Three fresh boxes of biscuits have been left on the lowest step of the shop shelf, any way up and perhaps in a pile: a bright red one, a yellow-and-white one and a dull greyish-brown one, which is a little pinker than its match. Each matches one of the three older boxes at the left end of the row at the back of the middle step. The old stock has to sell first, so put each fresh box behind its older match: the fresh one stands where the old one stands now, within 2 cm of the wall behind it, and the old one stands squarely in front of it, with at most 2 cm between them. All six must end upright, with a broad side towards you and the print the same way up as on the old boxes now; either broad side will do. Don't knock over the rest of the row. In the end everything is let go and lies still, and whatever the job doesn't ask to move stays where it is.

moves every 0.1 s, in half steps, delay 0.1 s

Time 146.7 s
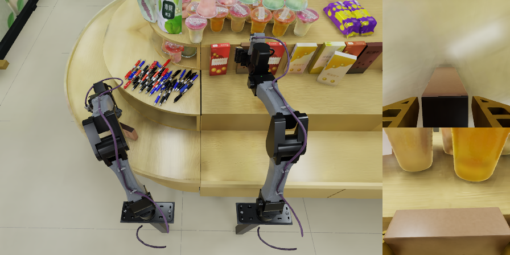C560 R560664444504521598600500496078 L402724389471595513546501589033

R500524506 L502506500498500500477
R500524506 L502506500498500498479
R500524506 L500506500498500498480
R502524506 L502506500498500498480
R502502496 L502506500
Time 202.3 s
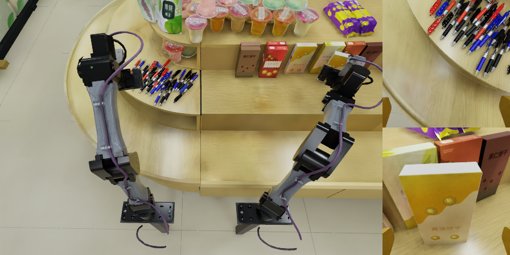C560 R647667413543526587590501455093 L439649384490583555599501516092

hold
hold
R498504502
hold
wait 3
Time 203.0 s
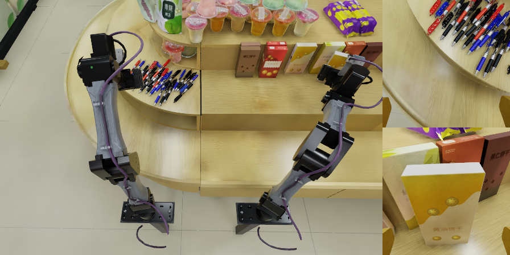C560 R647667414543526587590501456093 L439649384490583555599501516092

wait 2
R499502516498498500500
R494500533500496500500
R494502529
R493508513
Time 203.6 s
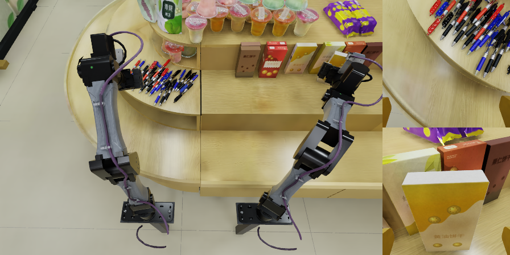C560 R647666418542524588590500457093 L439649384490583555599501516092

R498508500
R502506496
R502506496
R502506496
R502506496
R502506496
R502506496
R502506496
R502504496
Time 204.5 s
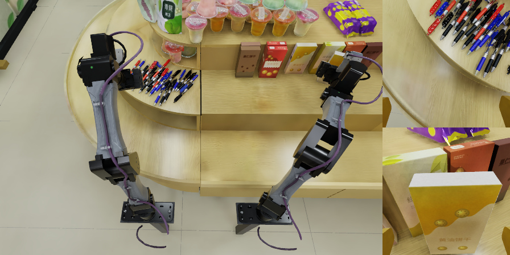C560 R646667418541525588590500457093 L439649384490583555599501516093

R502502496
hold
hold
hold
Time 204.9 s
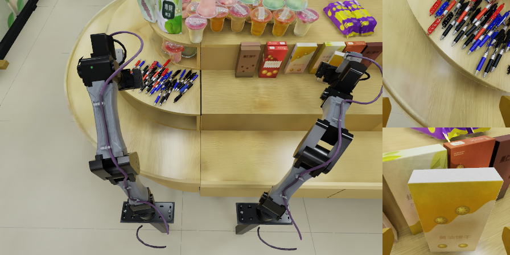C560 R646667418541526587590501457093 L439649384490583555599501516093

hold
R515498519502500498500
R531496536504502498500
R536498547506502498500
R534512546
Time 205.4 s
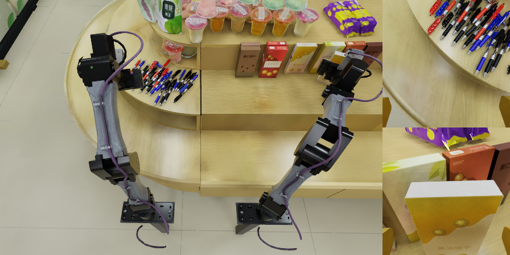C560 R648665421541524588590500457093 L439649384490583555599501516093

R525518536500500500500
R520514529
R509510515
R505508508
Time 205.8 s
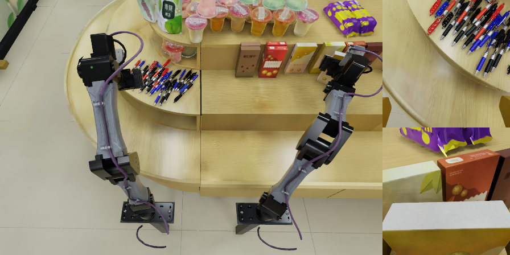C560 R652666427542523588590500457093 L439649384490583555599501516093

R502510504500500500460
R502510504500500500460
R504510504500500500476
R502510504500500500478
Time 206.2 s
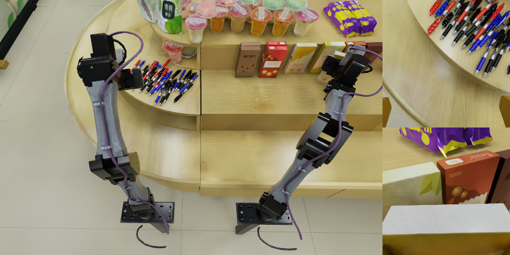C560 R652666427542522588590500457075 L439649384490583555599501516093

R502510504500500500478
R502510504500500500478
R504510504
R502510504
R502510504
R502510504
R503484492500496500490
R502460480500494500490
R495448466500490500490
R487438455502486498490
R441438458506478496490
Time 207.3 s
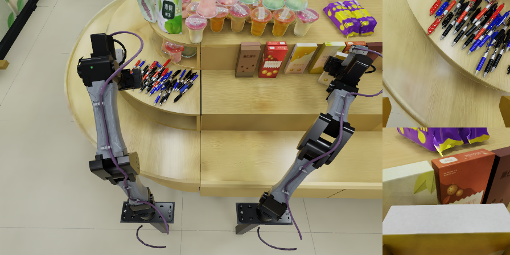C560 R654666425540525588591501459075 L439649384490583555599501516093

R399438464508470495490
R352442475510460493490
R323442489511452491490
R313444500515450491490
